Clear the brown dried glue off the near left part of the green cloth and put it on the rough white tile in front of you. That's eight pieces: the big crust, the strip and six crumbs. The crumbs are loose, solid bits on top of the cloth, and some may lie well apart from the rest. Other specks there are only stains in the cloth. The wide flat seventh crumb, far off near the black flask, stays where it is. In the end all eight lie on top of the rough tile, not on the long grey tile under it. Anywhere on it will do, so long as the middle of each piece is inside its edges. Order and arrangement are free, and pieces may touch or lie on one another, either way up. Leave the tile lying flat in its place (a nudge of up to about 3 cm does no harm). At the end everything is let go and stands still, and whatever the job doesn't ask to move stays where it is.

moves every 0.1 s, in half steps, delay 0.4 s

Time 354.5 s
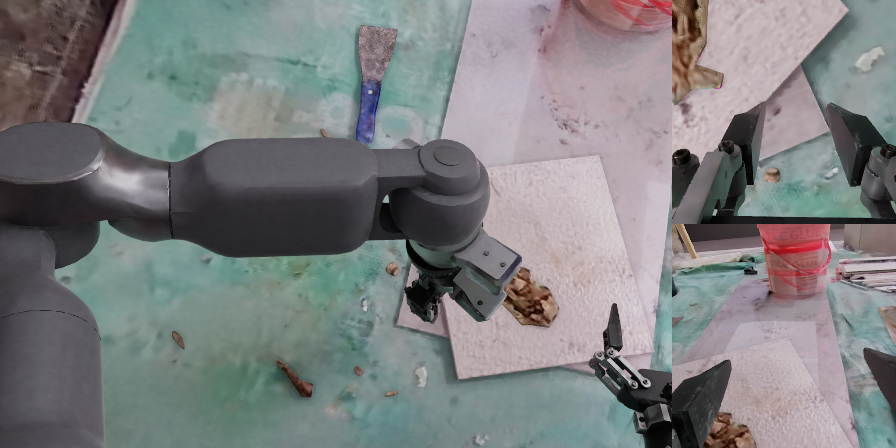C568 R587709308515527595599499485089e559684146 L528739313514599490434502425041e429653315

L437504473498506501500
L435506472
L434510470500504500500
L436510469
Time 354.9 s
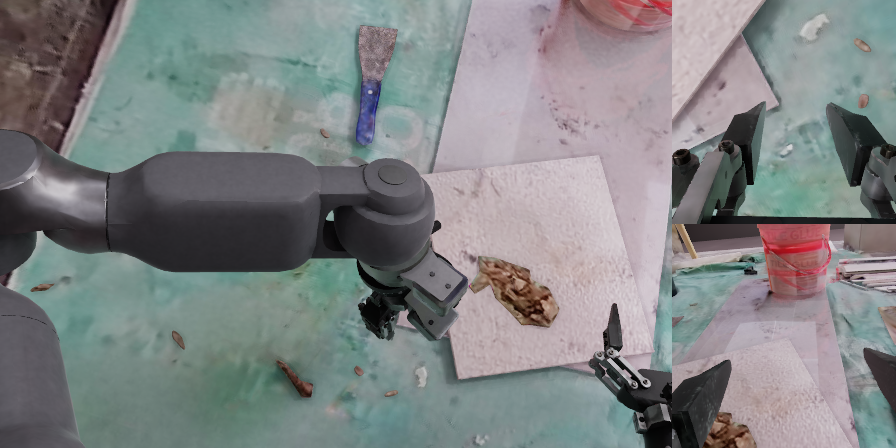C568 R587709308515527595599499485089e559684146 L517739309514599490432502427041e418650312

L436512469499504502500
L439512473499504502500
L463508482
L468510485498502501500
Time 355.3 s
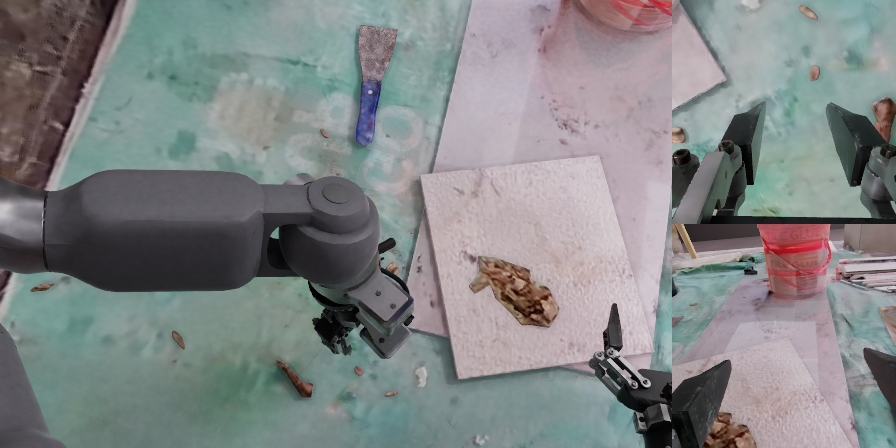C568 R587709308515527595599499485089e559684146 L504740304514599489430502429041e406647306

L468512485
L464512484498502501500
L473510485
L483506493
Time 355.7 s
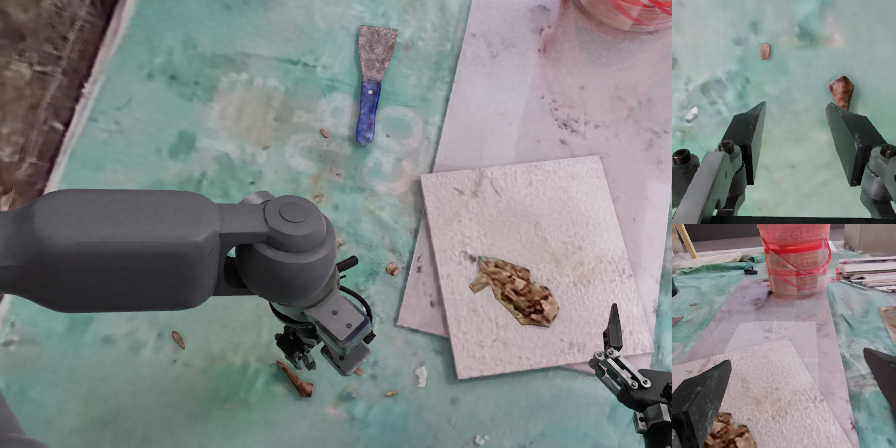C568 R587709308515527595599499485089e559684146 L493742300513599489428501431041e397644300

L488508493
L488510495
L486512494501502502500
L488510493
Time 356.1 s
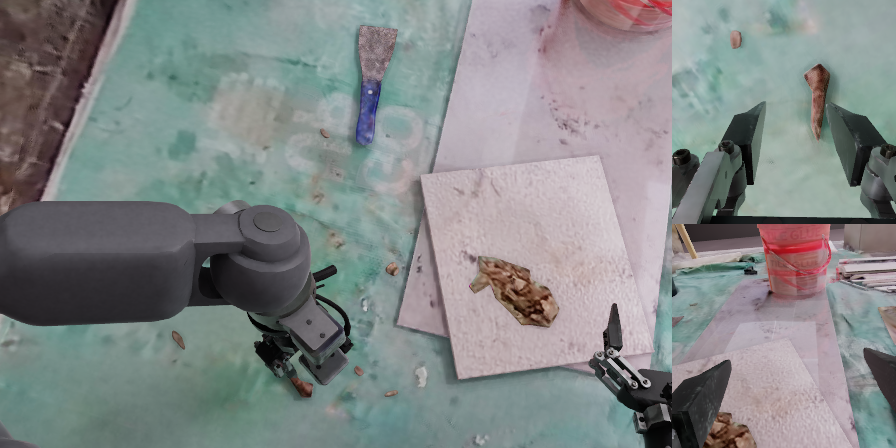C568 R587709308515527595599499485089e559684146 L488744298513598488427501431041e393643297

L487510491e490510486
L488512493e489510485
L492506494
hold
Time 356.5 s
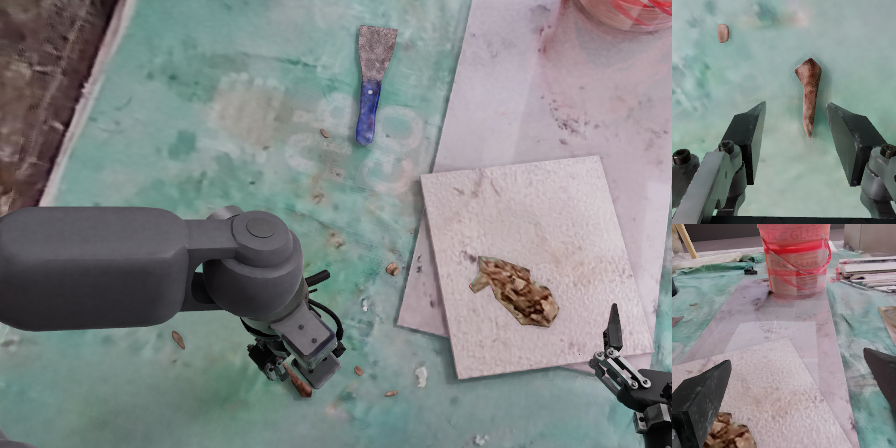C568 R587709308515527595599499485089e559684146 L486745297512599488427501432041e392643296

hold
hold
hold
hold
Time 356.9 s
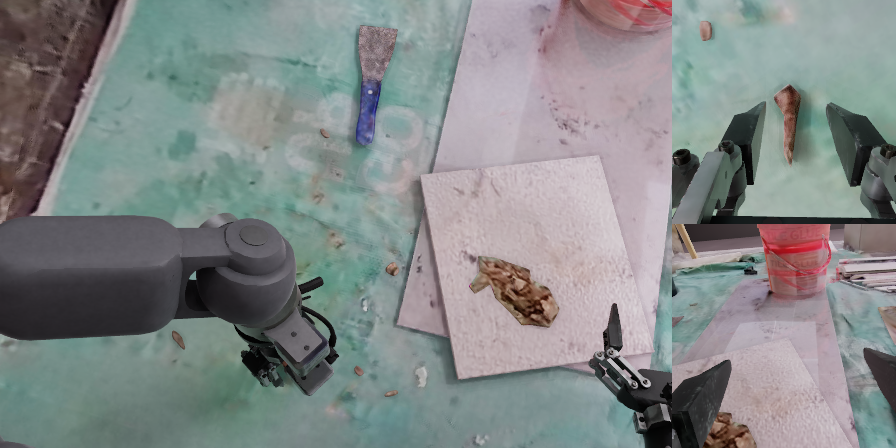C568 R587709308515527595599499485089e559684146 L484747296512599488426500432041e391644294

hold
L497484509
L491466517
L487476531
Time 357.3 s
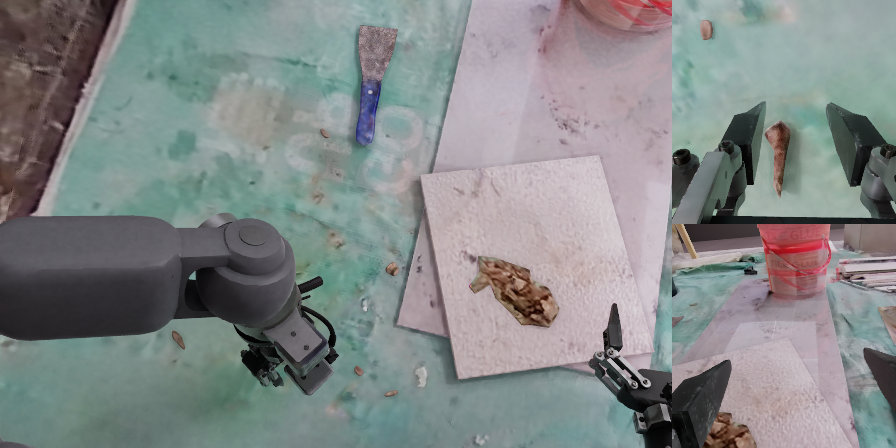C568 R587709308515527595599499485089e559684146 L484747296512599488426500432041e390644294

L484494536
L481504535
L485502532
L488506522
